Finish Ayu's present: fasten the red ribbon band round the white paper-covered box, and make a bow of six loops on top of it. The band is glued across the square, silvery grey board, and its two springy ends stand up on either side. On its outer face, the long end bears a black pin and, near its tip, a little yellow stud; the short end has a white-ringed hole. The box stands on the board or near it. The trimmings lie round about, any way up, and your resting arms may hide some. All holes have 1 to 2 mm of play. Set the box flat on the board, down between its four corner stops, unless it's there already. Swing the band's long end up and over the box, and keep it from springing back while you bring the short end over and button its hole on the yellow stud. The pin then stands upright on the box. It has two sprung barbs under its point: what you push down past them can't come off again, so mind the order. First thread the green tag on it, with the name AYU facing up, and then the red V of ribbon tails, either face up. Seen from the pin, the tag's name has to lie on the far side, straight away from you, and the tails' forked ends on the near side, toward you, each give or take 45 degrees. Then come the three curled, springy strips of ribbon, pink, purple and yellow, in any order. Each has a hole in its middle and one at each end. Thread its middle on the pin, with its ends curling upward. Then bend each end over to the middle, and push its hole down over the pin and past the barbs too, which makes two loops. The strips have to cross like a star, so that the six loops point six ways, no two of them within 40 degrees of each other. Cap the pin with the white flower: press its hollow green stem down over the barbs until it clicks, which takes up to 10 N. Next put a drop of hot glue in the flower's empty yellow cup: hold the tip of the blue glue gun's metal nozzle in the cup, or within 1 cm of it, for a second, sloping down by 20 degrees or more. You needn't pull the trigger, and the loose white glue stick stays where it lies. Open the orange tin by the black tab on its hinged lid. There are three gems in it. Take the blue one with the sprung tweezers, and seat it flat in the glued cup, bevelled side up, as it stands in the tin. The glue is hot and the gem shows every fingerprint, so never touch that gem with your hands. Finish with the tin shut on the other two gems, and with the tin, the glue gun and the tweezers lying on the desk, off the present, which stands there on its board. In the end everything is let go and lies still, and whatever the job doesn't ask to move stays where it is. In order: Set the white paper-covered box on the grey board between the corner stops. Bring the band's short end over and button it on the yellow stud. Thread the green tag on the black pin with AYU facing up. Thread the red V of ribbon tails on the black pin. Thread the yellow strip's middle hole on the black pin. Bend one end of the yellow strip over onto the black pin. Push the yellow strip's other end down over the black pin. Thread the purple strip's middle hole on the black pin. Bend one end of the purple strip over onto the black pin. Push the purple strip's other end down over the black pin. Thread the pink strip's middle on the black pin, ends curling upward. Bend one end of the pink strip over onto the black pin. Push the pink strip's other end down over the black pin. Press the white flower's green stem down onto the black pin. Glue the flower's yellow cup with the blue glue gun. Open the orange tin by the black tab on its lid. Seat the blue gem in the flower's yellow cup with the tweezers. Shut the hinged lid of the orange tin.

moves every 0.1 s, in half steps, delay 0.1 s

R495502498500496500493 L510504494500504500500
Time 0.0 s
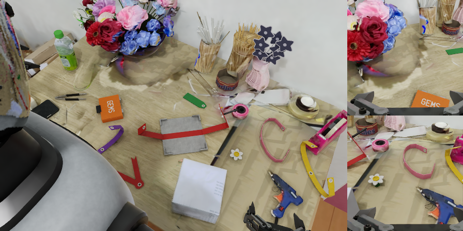C554 R561678303523556579596502472103e480638180 L394642404567559545558496419102e322608284

R490504499497494499493 L519510489500508500500
R491508496497492499495e527470475 L526512485501512502500e489454509
R489506497497490499500e532466471 L526512485501512502500e485440511
R487512493496492500500 L526514485499512503500
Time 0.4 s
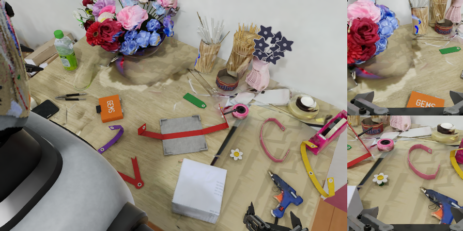C554 R559678302519557580597501477097e483635177 L399644402570559541553497415102e321603286

R486508496498492501500 L526512485498512501500
R486508496498492501500 L526514485500512500500
R494506497497494499500e525476483 L517510490501508502500e494474510
R492504498497494499493e529472482 L519510489500508500493e494472510
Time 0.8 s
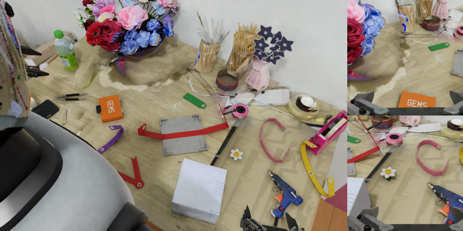C554 R557679302515558580598501481097e486631174 L403646400572559536546497411102e319599288

R488508495497492499493 L523510487501510502493
R488508495497490499495 L526512485498510501495
R488510495498490501500 L528512484498512501500
R489508497497492499500 L526512485501512502500
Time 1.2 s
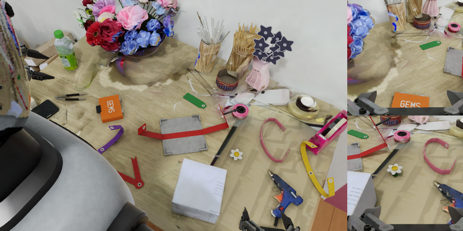C554 R554680302509559580599500488090e490627172 L408648397574560531540498408096e318596291

R491508496497492499500e524478489 L526512485501510502500
R487506498497492499500e527474487 L528514484500510500500
R491508496497494499500 L521510488500508500500
R490506499498494501493 L517510490500508500500
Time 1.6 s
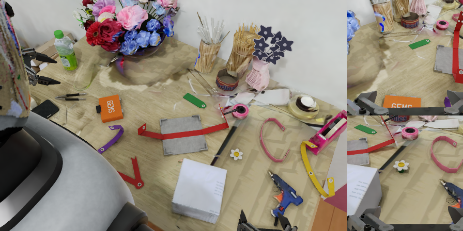C554 R552681301506560579600499493090e494624170 L412650395576560526534499406096e318596295

R487506498498492501493 L523510487501512502500
R486506496498492501495 L525512483499512503500
R488508495497492499500 L526512485498512501500e499512519
R489508497497490499500e524484493 L526514485500512500500e499514519
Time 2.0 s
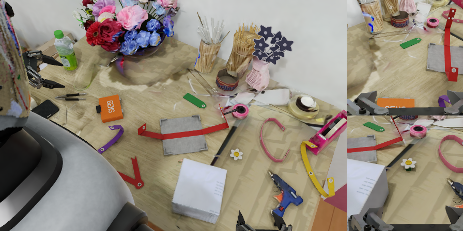C554 R550682301502561579600499498084e496622169 L417652392577561520526499403096e317596298

R489508497497490499500e526482492 L525510488500510500500
R488508495496492500500 L524510486500510500500
R491506496498494501500 L519508489501508502500
R491506496498494501493 L517508490501508502493
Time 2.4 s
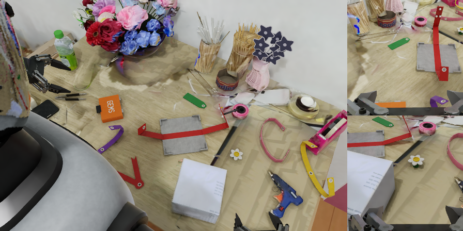C554 R548683300497562578600499504084e500620169 L421654390578561515520499402096e317597303

R491508496497492499493 L524510489500510500493
R489506497497492499495 L526512485500512500495
R489506497497492499500 L524512486501510502500
R486508496497490499500 L524512489501510502500
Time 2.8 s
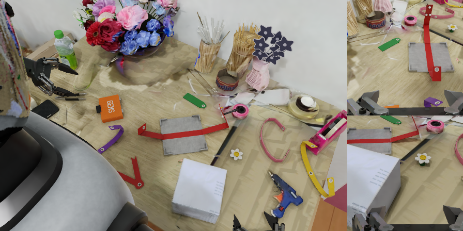C554 R546684300494564577600499508078e502619168 L425656388578562511514500401089e317597307

R486508496498490501500 L526512485500512500500
R486508496498492501500 L524512486500512500500e501508527
R492506498 L517508493500508500500e501508518
R489506497497494499494 L518506492500506500500
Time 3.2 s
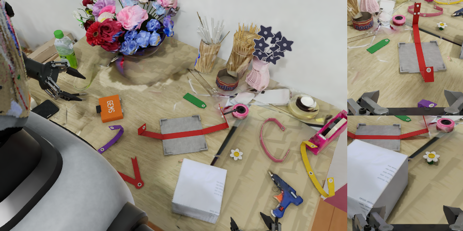C554 R544685299490564576599499514078e505618168 L431658385578562504505500400089e317597313

R486506496497490499494 L522510490501508502500
R485506497498490501495 L524512486501512502500
R489508497498492501500 L526510485500512500500
R488508495497492499500 L523512487500510500500
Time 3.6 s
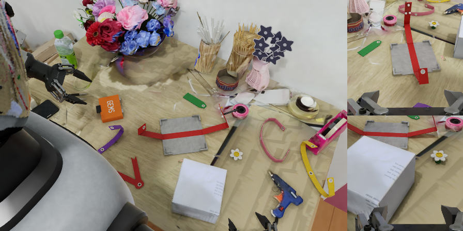C554 R541686299486565574598499520073e507617168 L435660383578563500499501400089e317596317

R486508496497492499500 L524512489501510502500
R485508497498490501500 L524512489501510502500
R489506497498492501500 L518508492500508500500
R492506498497494499493 L517508493500508500492
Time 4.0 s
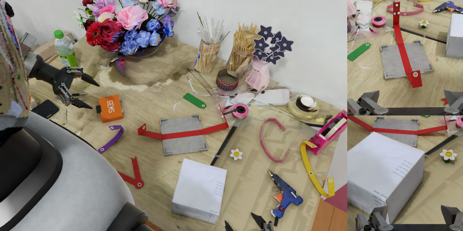C554 R539687298481566572597499526073e510616168 L440662380577563494491501400089e318595325

R489506497497492499493 L520510491501510502492
R485506497498490501495 L524512489501510502494
R486508496498492501500 L524512489500510500500
R486508496496492500500 L524512489500510500500
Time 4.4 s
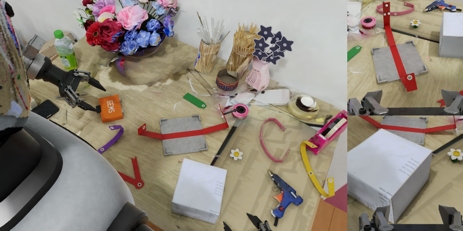C554 R537688298478567571595499530067e512615168 L444664378576564489485501401082e319595330

R486508496497490499500 L522512490501510502500
R486506496497490499500 L524510489501512502500
R489506497498494501500 L517508493500508500500
R489506497498494501493 L517508493500508500500
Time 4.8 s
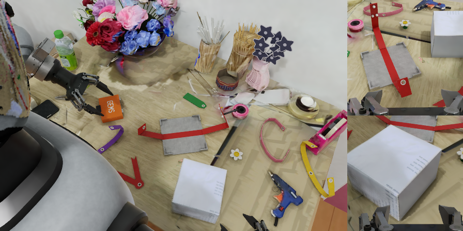C554 R535689297475569568593499536067e515614169 L448666375575564484478501403081e322593338

R488508495498492501493 L520510491500508500500
R487508498497492499495 L524512489501510502500
R487508498497492499500 L523514487501510502500
R487506498497492499500 L523512487501510502500
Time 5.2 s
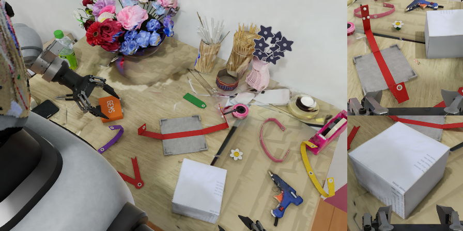C554 R532691296471570565591499541061e518613169 L454668373573565479470502405081e325592346

R486504496498490501500 L521514488500510500500
R485504497498490501500 L521514488500512500500
R492506498498494501500 L514512492499508503500
R496502500 L517510493501506502493
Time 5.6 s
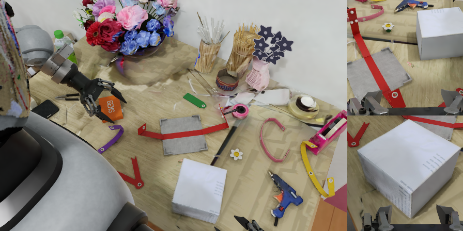C554 R530691296467571563589500546061e521613170 L458670371571565473463502407081e329591353

L520512491500508500493
L522512485498512501495
L521514488499510503500
L523514487501510502500
